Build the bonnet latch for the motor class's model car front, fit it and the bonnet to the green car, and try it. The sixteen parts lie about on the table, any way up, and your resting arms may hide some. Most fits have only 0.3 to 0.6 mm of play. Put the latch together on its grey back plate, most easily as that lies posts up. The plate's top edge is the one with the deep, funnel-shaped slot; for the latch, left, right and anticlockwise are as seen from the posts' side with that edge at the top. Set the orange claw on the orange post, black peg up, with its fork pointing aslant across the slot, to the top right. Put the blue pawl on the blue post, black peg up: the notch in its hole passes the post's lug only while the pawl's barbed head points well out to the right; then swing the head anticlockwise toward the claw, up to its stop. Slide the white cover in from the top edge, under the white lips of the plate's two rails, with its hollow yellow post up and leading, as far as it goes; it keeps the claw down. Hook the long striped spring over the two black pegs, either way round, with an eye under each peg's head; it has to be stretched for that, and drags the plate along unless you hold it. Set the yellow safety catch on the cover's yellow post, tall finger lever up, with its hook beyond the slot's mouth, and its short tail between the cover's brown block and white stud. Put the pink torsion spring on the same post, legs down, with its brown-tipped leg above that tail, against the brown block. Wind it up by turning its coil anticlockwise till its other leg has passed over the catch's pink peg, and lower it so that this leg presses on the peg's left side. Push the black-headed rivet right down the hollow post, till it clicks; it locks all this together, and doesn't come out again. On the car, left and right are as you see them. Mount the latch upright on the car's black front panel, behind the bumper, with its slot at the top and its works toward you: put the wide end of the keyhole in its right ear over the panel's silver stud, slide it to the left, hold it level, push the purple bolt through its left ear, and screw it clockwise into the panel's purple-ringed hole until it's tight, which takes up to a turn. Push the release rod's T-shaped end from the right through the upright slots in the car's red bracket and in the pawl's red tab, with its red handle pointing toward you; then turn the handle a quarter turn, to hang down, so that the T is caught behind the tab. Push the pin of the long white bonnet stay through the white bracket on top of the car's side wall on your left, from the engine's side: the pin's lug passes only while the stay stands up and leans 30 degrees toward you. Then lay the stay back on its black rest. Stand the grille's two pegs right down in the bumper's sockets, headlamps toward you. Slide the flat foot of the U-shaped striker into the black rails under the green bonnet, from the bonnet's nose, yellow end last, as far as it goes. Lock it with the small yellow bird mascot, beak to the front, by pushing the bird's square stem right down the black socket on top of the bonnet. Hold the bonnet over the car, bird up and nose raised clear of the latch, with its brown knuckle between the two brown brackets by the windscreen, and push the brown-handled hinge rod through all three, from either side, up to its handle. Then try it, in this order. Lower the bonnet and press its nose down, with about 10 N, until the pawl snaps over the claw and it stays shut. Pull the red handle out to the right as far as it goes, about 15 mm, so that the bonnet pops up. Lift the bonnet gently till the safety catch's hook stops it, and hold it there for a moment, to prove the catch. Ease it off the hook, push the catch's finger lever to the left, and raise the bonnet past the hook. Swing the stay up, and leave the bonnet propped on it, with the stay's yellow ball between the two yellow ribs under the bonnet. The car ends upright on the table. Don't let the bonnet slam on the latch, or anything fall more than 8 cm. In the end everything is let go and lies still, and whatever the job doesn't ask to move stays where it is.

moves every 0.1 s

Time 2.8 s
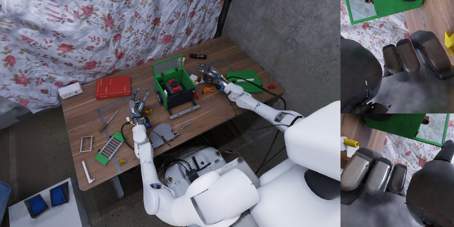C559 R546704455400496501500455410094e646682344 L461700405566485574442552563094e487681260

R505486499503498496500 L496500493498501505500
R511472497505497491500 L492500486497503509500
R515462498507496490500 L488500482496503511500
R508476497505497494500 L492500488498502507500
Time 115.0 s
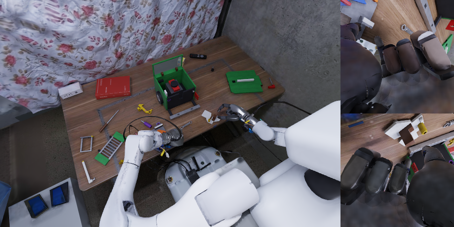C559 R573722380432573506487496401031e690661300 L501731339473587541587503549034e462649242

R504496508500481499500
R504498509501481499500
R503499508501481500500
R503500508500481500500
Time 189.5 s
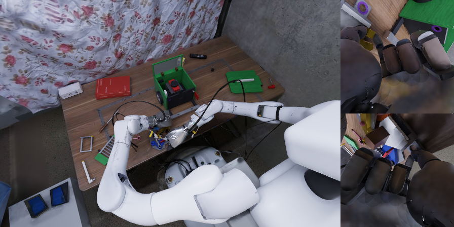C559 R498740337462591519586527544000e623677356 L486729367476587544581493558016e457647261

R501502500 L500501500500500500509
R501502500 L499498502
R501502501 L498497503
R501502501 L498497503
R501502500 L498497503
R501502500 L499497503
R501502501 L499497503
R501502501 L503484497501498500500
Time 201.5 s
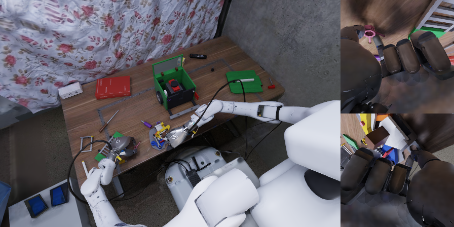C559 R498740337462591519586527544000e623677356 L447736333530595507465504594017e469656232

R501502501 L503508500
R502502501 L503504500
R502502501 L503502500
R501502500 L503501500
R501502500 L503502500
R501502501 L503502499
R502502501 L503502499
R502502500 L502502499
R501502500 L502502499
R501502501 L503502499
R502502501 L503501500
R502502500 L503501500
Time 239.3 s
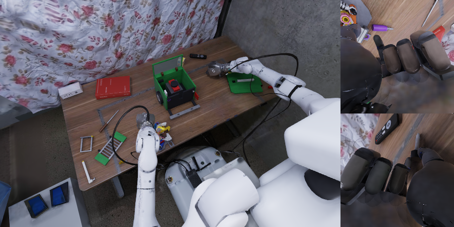C559 R579736489505544589600493498018e638655375 L472709349485599493451499587027e483667224

R498498500
hold
hold
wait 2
R501487497
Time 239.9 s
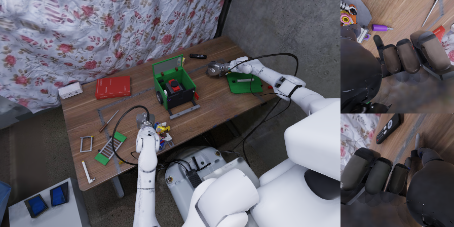C559 R579735489505545589600493498018e640655375 L472709349485599493451499587027e483667224

R501473495499500500490
R501475482497499502490
R501486470495499503490
R504496462494499502490
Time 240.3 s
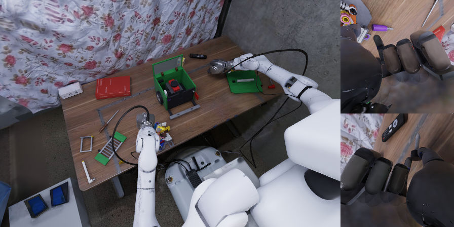C559 R580727481504549587600496498018e651653372 L472709349485599493451499587027e483667224

R503499474496499501490
R500497475495499502490
R498496468493499503490
R498495464492499504490
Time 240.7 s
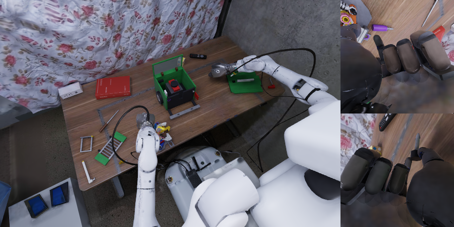C559 R579725469501557582600500499018e659653368 L472709349485599493451499587027e483667224

R500498476495500502490
R499497477494500502490
R496495469491499504490
R495493465491499504490
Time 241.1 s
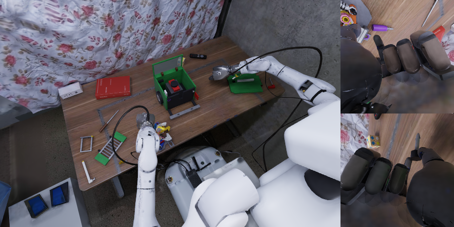C559 R578723458497566575600505499018e664651365 L472709349485599493451499587027e483667224

R498497478494500502490
R496497477493499502490
R494494470491499504490e510492497
R492492466490499505490e511492495
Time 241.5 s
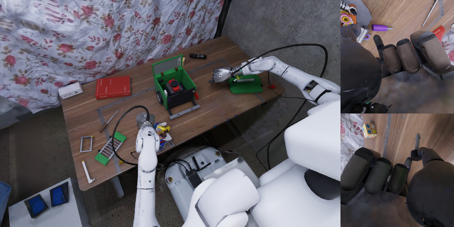C559 R575720446493574567599511499018e668650364 L472709349485599493451499587027e483667224

R497497479494500502490
R495498478493500503490
R491494471489500505490
R490493468488499505490
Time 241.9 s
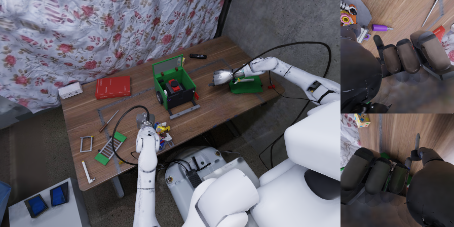C559 R572718435488582556599517497018e670649362 L472709349485599493451499587027e483667224

R488493470489499505490 L507501504501504495500
R486492470488499505490 L513502509501508490500
R488493474489499504490 L509501509501507491500
R485493476489500505490 L508500511501507492500
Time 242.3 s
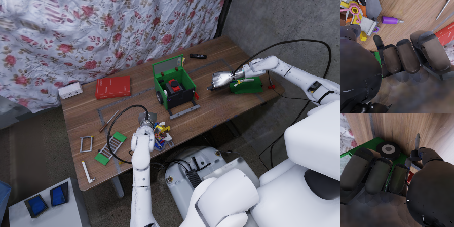C559 R566715423481589541597523494018e670649362 L477710352498600495460503592027e481667227

R481491476487500506490 L512501511501509490500
R484493480489499505490 L509501510501508492500
R481493485489499505490 L510502510501508491500
R474491485486500507490 L515503512502510488500
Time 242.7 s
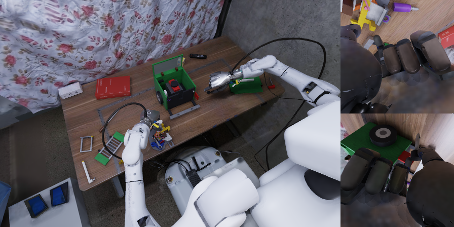C559 R558712415473593525595530490018e667652363 L484710356512599497473506596027e478667232

R479493490490500505490 L509502509501507492500
R483497485491500504490 L509503510501507492500
R481499476489500505490 L516503512501510489500
R486502480492499503490 L509503509501507492500
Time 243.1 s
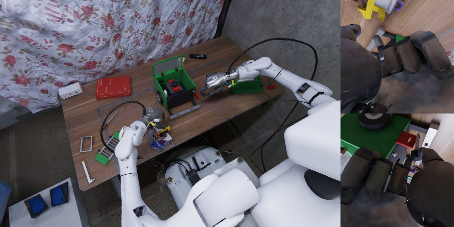C559 R551710408467594512593535486018e663655364 L489712359525597496486508599027e475667240

R495506477495499501490 L506501509501506494500
R498505469496500502490 L510502509501507492500
R499508462496500502490 L512502511501508491500
R501508473497500501490 L507502508500505494500
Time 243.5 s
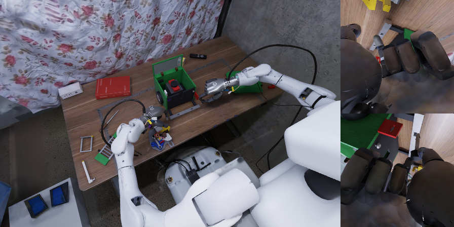C559 R549711397464593506592536484018e666657359 L493713362535593494497507600027e473668248

R497507474496499501490 L513501511500504495500
R493506470494500502490 L523501514501506494500
R491508463493500503490 L530501517501507492500
R495507474496500502490 L518501512501504495500
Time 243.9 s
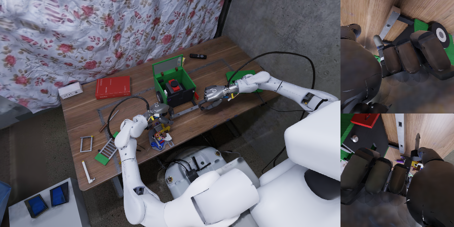C559 R547714385462592500591538482018e668660356 L502713367543590492505506600027e474670256

R486506483495499502490 L519501513501504496507
R475507487493500504490 L526501516501504495507
R471509485492500504490 L531501518500505495500
R479507489494500503490 L521501512500504496500
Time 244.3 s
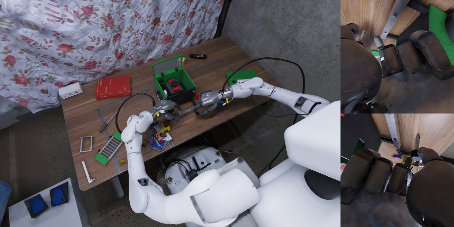C559 R539717379458590491589540478018e663665355 L512714373548587490511505599032e477673264

R481504498495500502490 L517500511501503497500
R481503503496500502490 L516501510501503497500
R481503504497499502490 L516500509500503497500
R485502504497499501490 L512500508
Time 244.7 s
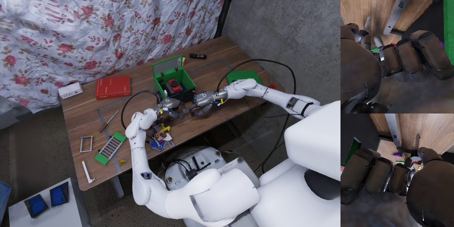C559 R533718380456589487588541477018e657668356 L518714376551585489514504599032e478674269

R488501504 L510500507500501499500
R490501503499500501490 L508501505500502499500
R491502501499500501490 L506500505
R490500500498500502490 L509498504501502498500
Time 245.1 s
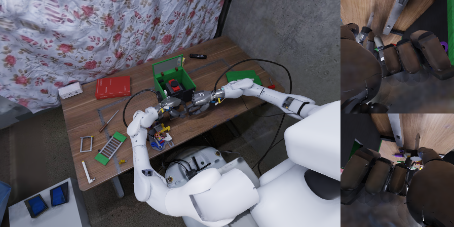C559 R529720381455588485588540475018e652669358 L519715378552585488515505599032e479674272

R489499500 L513497504501502497500
R488499499498499502490 L516496504502503497500
R489497498 L517494503502503497500
R491495496 L518492501503503497500
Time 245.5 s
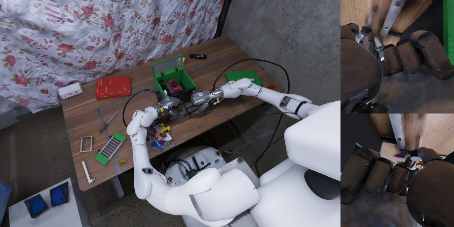C559 R528721383456588483588540475018e650670359 L518717379552585487514506599032e479674273

R491494495 L519491500503503497500
R491494495 L519491500503503497500
R491493495 L519491500503504497500
R491493495 L518490500503504496500
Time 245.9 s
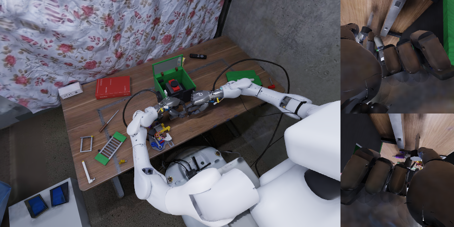C559 R528721383456588483588540475018e650670359 L518717379552585487514506599032e479674273

R491493495 L518491500502504496500
R491494495 L519491500502503497500
R492494495 L519491500503503497500
R492494494 L519491499503503497500
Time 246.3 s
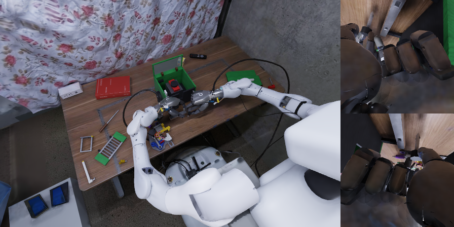C559 R528721383456588483588540475018e650670359 L518717380552585487514506599032e479674274

R491493494 L518490499503504497500
R491493494 L518490499503504497500
R491493494 L518490499503504497500
R491493495 L518491499503503496500
R500500500500500500490 L500500500500500500500
hold
R504498498 L497499497
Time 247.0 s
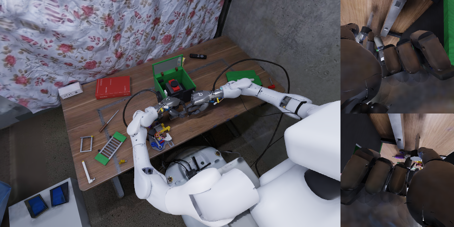C559 R529721383456588483588540475018e650670359 L519717379552584487514506599032e479674273

R503498499 L497498498
Re502500499 L497500499
L498500500
L498500500
L486495494
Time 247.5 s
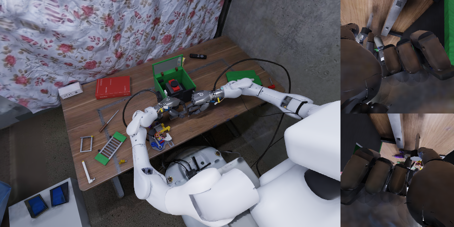C559 R529721382456588483588540475018e651669359 L518716378552584487515506599032e479673272

L475489488
R500489500 L468487485498496502495
R500478500 L468486483496493504495
R501477501 L474489483496494503500
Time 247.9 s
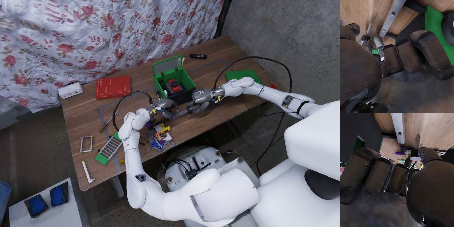C559 R529717382455588483588540475018e652669359 L508711374551585487510509599030e474670266

R493477495500503499490 L475491482496493504489
R484475489500505498490 L473493480494490505489
R480472483500505499490 L472493479494490505500
R478477481500506499490 L472499478494490505492
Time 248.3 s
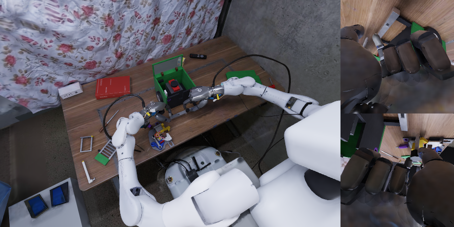C559 R523706379456589486587538468018e655669356 L497708366548587487496517598015e471666253

R475482480499506499490 L471505479494490505491
R472483477499506499490 L472507478493490505500
R471486477499507499490 L473512480494490505500
R470489475499507499490 L474518480494491505500
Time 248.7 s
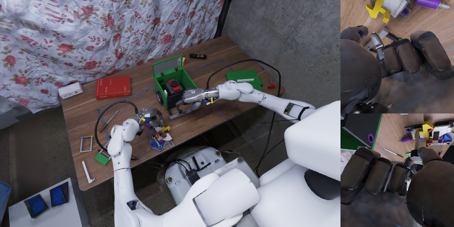C559 R513701373457590490584536460018e654673352 L487711359544589486482524596008e470663243

R470491474498507499490 L474522480494491504500
R482493481498503500490 L484513488496495503500
R481497482499503499490 L485515488497495503493
R475501483499507498490 L481520487496493503493
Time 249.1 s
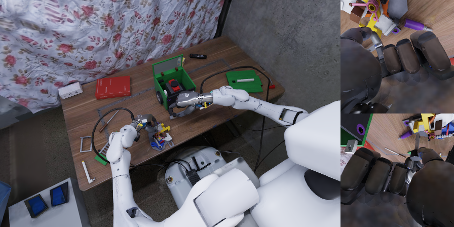C559 R503699367459591493581533451018e647680348 L479719353541590485471529591000e471661237

R469498473498507499490 L477527483494492503500
R481499480498503499490 L485516489497495503500
R481502481498503499490 L486517490497495503500
R476507483499507498490 L483523488496494503500
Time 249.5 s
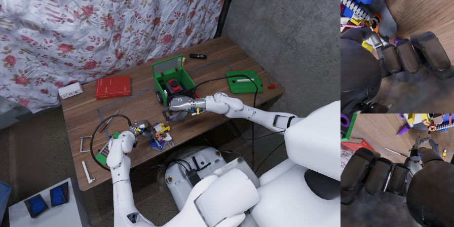C559 R494700361460591496577531444018e638685342 L473727348539590483463532587000e472661234

R470508474498507499490 L479529485495493503500
R481506480498503499490 L487518490497495502500
R485513483498502499490 L496506496e498496497
R484517489500504499490 Le497496499
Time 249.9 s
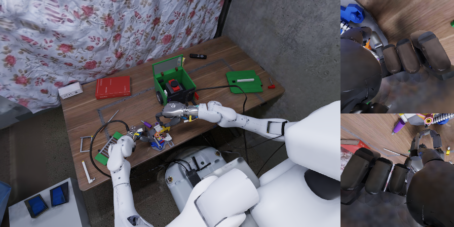C559 R486702355460592498573530439018e630688337 L469733345538591483457534584000e473661232

R483518484499504498490
R486515485499503498490
R490511490
R495511494499501500490
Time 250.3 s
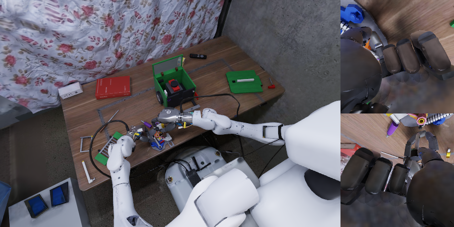C559 R481708350462592499571528436018e625689333 L468733345538591482457534584000e472660232

R497511497
R498511497
R499509498
R499508498
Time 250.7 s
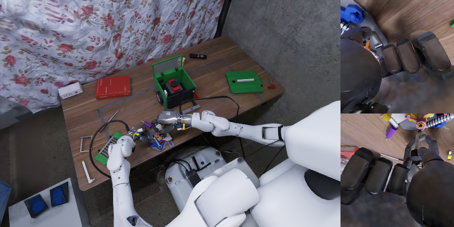C559 R480712350462592499570528435018e624690331 L468733345538591482457534584000e472660232

R498508497
R498508496500500499490
R499506497
R499503497
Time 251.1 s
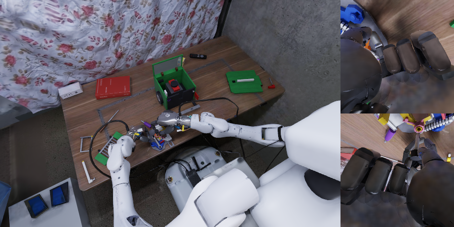C559 R479715350462593499570528435018e624690331 L468733345538591482457534584000e472660232

hold
hold
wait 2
L502506500
L503510499
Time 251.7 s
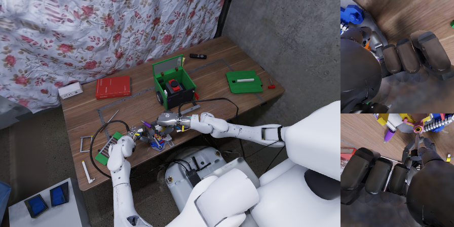C559 R479715349462593499570528435018e624690331 L469734345538591482457534584000e472660232

L503511499499500500500
L503509500
L503507501
L501507501
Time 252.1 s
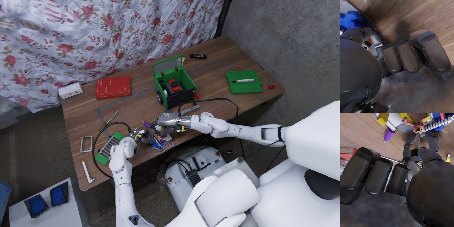C559 R479715349462593499570528435018e624690331 L470738344538591481457535583000e473662233

L500507501
L500507501
L500506500
L501506498
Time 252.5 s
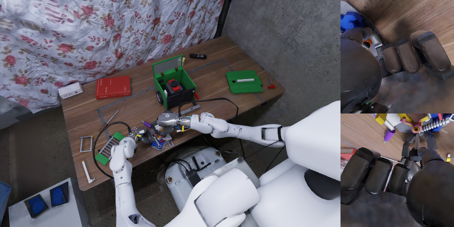C559 R479715349462593499570528435018e624690331 L470738345538591483457534584000e473662233

L501506497
L501506497
L501506497
L501506497
L501506497
L501506497
L501506497
L501506497
L501506497
L501506497
L501506497
R501499503499501500490 L501506497
R502499506497501500490 L501506497
R502499506 L501506497
R501499504 L501506497
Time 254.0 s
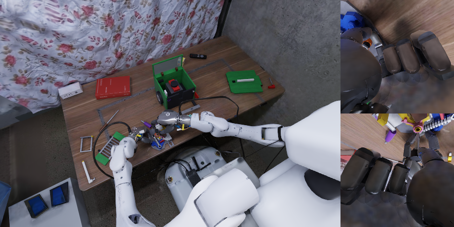C559 R480714351462592497570526433018e624690331 L470738346538591483457534584000e473662233

L501506497
L501506497
L501506497
L501506497
L501506497
L501506497
L501506497
L501506497
L501506497
L501506497
L501506497
L501506497
R500503500500500499490 L501506497
R500506501500499499490 L501506497
R499505501 L501506497
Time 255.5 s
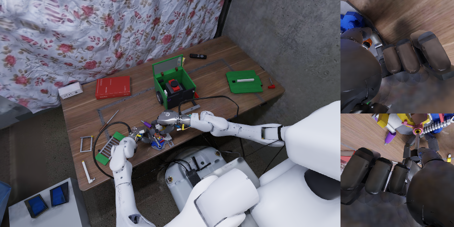C559 R480716351463593496571525434018e624690331 L470738346538591483457534584000e473662233

R499503501 L501506497
R499502501 L501506497
R499502500 L501506497
R499502499 L501506497
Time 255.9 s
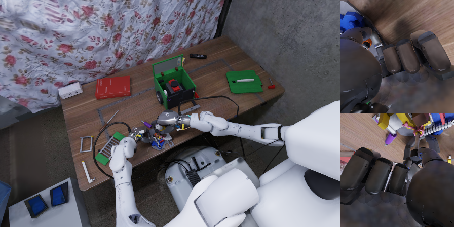C559 R480717351463593496571525434018e624690331 L470738346538591483457534584000e473662233

R500502499 L501506497
R501502499 L501506497
R500503499 L501506497
R500503499 L501506497
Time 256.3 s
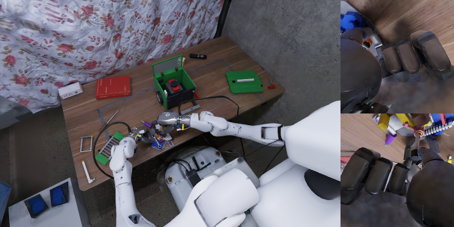C559 R480717351463593497571526434018e624690331 L470738346538591483457534584000e473662233

R500504499 L501506497
R500505499 L501506497
R500505499 L501506497
R500504499 L501506497
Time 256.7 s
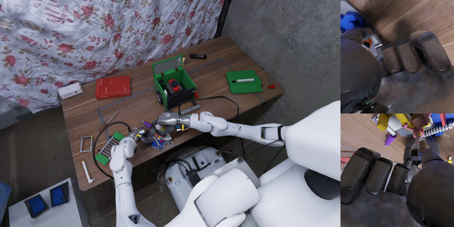C559 R480718351463593497571526434018e624690331 L470738346538591483457534584000e473662233

R500502499 L501506497
R500502499 L501506497
L501506497
L501506497
L501506497
L501506497
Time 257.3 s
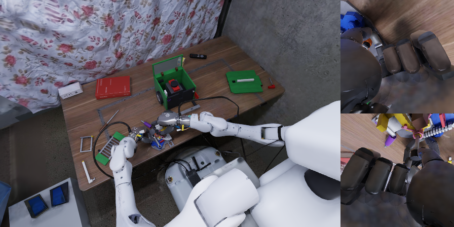C559 R480718351463593496571526434018e624690331 L470738346538591483457534584000e473662233

L501506496
L501506496
L501506497
L501506497
L501506496
R500504499 L501506496
R500508499 L501506497
R500511499 L501506497
R499512499 L501506496
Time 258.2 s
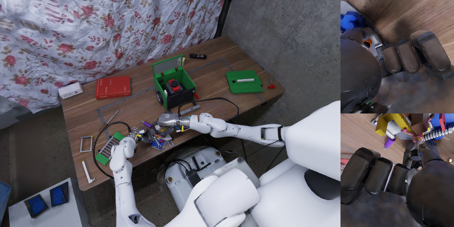C559 R479721351463593497570526434018e624690331 L470738346538591483457534584000e473662233

R499512498 L501506496
R499510498 L501506497
R500505498 L501506496
R500504498 L501506496
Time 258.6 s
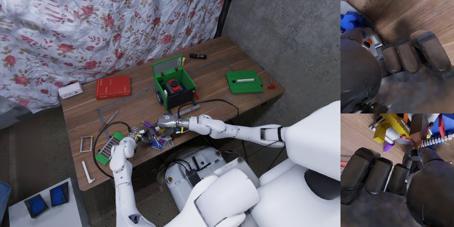C559 R479724351463593497570526434017e624690330 L470738346538591483457534584000e473662233

R499504498 L501506497
R500505499 L501506497
R501503499 L501506496
R501503500 L501506496
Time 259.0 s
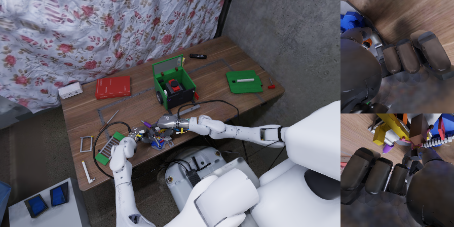C559 R479725351463593497570526434017e624690330 L470738346538591483457534584000e473662233

R501504500 L501506497
R501504500 L501506497
R501504499 L501506496
R501504499 L501506496
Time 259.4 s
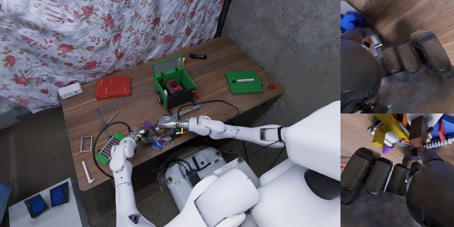C559 R479726351463593497570526434017e624690330 L470738346538591483457534584000e473662233

R501504500 L501506496
R501503500 L501506496
L501506496
L501506496
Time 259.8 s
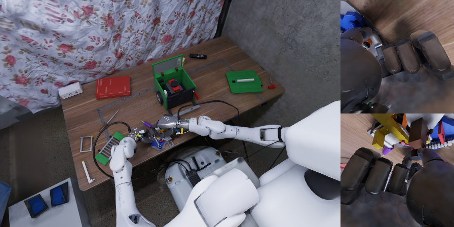C559 R479727351463593497570526434017e624690330 L470738346538591483457534584000e473662233

L501506497
L501506496
L501506496
L501506496
L501506496
L501506497
L501506496
L501506496
L501506496
L501506496
R500501500 L501506496
R500503500 L501506497
R500504500 L501506496
R501505500 L501506496
R501505500 L501506496
